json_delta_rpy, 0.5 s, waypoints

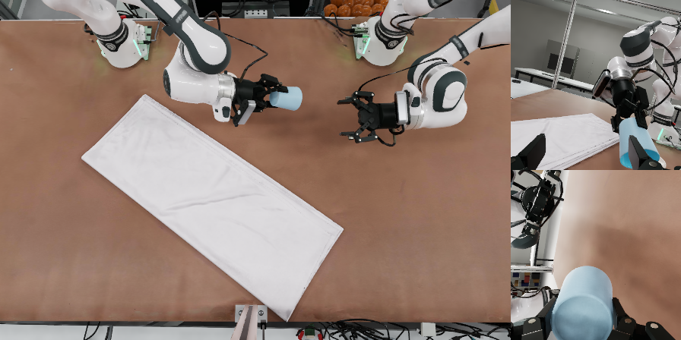R 340 96 218, -16 87 -47, 26 -42 -87, 63. L 434 262 255, 6 -100 3, -97 -5 25, 89. Camera 860 29 1047, -32 -1 -95, 0 100 -1

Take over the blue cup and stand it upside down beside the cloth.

{"right": {"position": {"x": -96.6, "y": -4.9, "z": -41.9}, "rotation": {"roll": -30.5, "pitch": -8.6, "yaw": 14.1}, "grip": 0.25}, "left": {"position": {"x": -9.1, "y": 7.2, "z": -5.7}, "rotation": {"roll": 1.9, "pitch": 1.4, "yaw": -2.0}}}
